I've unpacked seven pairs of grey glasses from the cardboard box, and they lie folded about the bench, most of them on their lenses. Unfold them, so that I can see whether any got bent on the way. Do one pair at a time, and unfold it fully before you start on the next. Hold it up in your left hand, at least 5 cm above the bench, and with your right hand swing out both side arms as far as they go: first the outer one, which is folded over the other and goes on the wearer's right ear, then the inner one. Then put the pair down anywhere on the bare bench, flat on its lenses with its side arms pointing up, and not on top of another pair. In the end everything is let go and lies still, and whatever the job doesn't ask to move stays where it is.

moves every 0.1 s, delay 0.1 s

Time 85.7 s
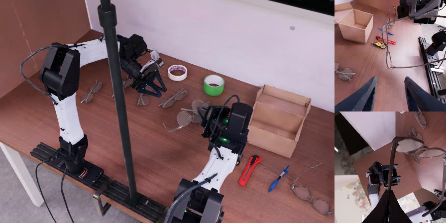C545 R534687444456520587468587463003 L502692468577545454462474411040

R536503498495510497498 L496500509
R539506495492511499498 L496501508
R534503496494510498498 L497501508
R534503494494510498498 L497502508
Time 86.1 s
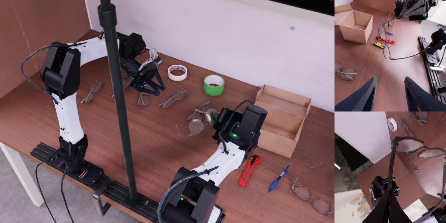C545 R544691443464529589459580457003 L501691469576545454461476411040

R538505491492512500498 L497501508
R533504493494510499498 L497502508
R533505491493510499498 L497502508
R537507488491511501498 L496502507
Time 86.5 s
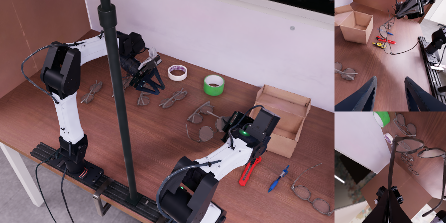C545 R552695440471537588449572453003 L501691469576545454461476411040

R533505490493510499498 L497502507
R534507488493510499498 L497501507
R536510484490512501498 L497501507
R532508487492510499498 L497502507
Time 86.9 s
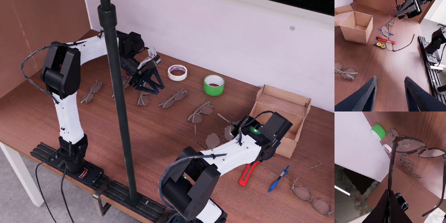C545 R560698436476544587439562451003 L500691469576545454461476411040

R533509484491510500498 L497502508
R535510479489512503498 L496501507
R541514474487514506498 L496501508
R541515473487513506498 L496500507
